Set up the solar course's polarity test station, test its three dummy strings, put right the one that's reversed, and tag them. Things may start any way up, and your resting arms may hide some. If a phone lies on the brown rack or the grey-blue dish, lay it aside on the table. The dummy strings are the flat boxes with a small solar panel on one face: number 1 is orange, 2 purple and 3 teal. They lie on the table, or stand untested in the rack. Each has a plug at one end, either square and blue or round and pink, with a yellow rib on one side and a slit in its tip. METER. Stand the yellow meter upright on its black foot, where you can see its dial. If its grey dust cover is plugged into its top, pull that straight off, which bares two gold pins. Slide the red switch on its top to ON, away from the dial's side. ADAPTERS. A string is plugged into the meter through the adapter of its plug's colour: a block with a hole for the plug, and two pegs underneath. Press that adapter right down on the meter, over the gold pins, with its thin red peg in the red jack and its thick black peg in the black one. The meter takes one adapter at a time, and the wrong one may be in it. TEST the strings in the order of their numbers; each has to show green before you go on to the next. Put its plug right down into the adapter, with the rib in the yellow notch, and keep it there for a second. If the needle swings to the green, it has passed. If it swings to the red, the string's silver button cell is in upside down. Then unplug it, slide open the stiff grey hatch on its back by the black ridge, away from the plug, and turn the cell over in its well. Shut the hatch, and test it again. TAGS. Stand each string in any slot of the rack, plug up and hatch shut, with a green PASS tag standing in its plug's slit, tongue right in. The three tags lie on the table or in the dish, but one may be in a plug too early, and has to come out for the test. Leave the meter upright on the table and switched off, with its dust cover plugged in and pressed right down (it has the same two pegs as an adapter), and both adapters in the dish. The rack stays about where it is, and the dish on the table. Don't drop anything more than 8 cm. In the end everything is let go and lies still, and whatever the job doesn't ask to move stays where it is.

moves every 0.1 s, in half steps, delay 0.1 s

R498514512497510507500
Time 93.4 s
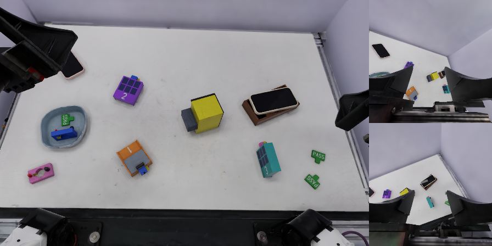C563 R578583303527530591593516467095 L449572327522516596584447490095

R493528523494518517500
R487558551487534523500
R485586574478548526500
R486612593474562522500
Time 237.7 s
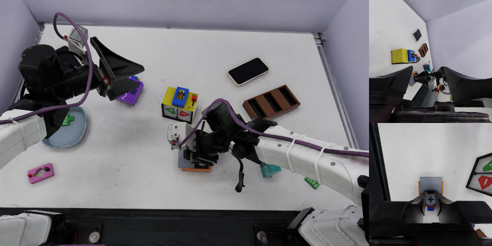C563 R508667304437577504503497600025 L476620345582521553535408483095

R495522485495498485490
R501522485494498487490
R509522488494498487490
R511522487493498489490
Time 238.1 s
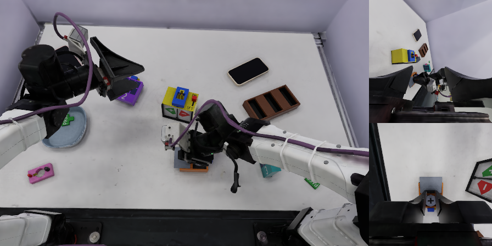C563 R506667304438578504502497600026 L476620345582521553535408483095

R509522486493498489490
R509522486493498489490
R511522487494498487490
R511522487494498487490
R511522487493498489490
R511522487493498489490
R509522486493498489490
R511522487494498487490
R511522487494498487490
R507512494494498487490
R503502499493498489490
R503502497493498489517
R503502497495498490517
R503502497497498490516
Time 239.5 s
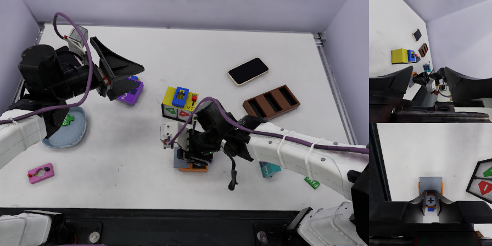C563 R506667304439579503503498600033 L476620345582521553535408483095

R505504493496498492500
R505504491496496492500
R505502491496496492500
R505502491496498494500
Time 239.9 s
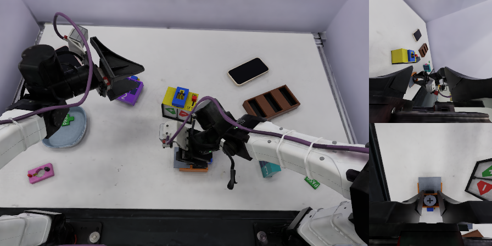C563 R506667304440580504503498600041 L476620345582521553535408483095

R509504488494496493500
R514506486494496493500
R521490484494496493500
R530474483494496493500
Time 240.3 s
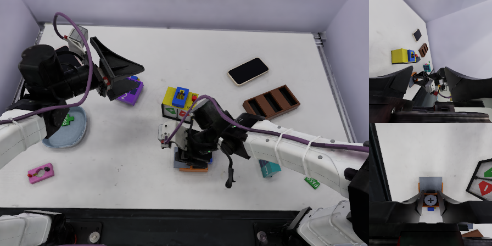C563 R506667304442581502502499600041 L476620345582521553535408483095

R540456479491498490500
R547436477490500492500
R544430502502504473505
R548434525513508454505
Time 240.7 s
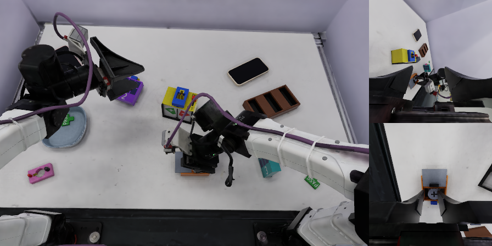C563 R512665298451587493501508600042 L476620345582521553535408483095

R535458537517506444506
R527488529514502439500
R515512516507500453500
R503516514507500471500
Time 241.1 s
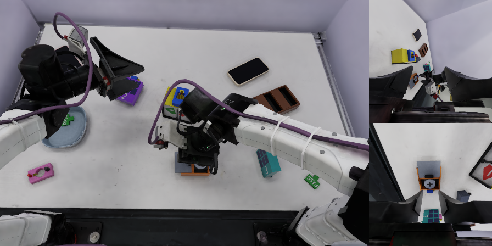C563 R515660302474597498501503600048 L476620345582521553535408483095

R499502515507504488500
R493488519509504499500
R489480519509506505500
R486480520508506507500
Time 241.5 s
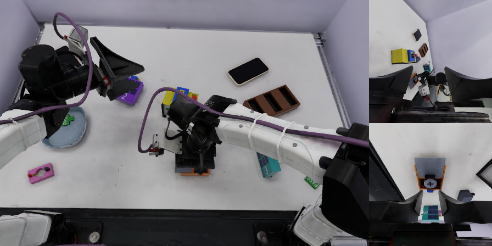C563 R517664301487599497500503600048 L476620345582521553535408483095

R485480518507506509500
R485480518507504509500
R488484515507504509500
R491488512506504507500
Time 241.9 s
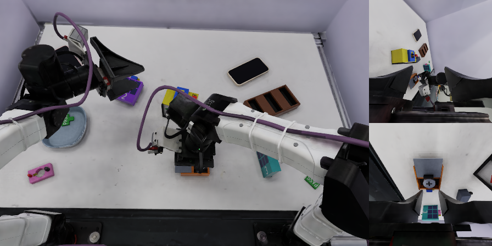C563 R517663302486599498501502600048 L476620345582521553535408483095

R492490510504502506500
R493490508504502506500
R493490508504500506500
R494492504504500506500
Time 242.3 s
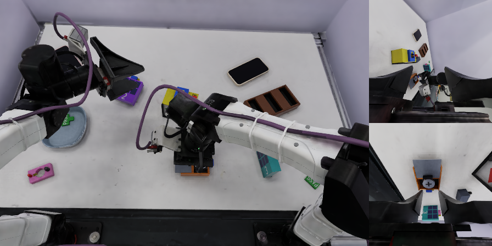C563 R516663302485599499501501600048 L476620345582521553535408483095

R497492503
R497496501
hold
R503506497
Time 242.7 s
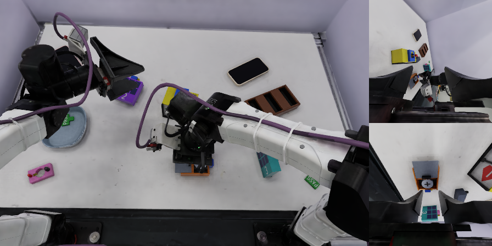C563 R515661303483598502502499600048 L476620345582521553535408483095

R503506497
R503506497
R503506497
R503506497
R503506497
R503506497
R503506497
R500514496500498500500
R496524492501496503500
R502534484499496502500
R506534479498496499500
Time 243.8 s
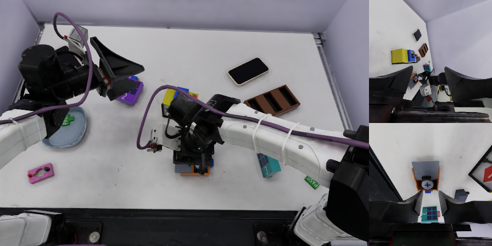C563 R515663303483598502502499600048 L476620345582521553535408483095

R504520484
R497506490
R493498495
R493496495
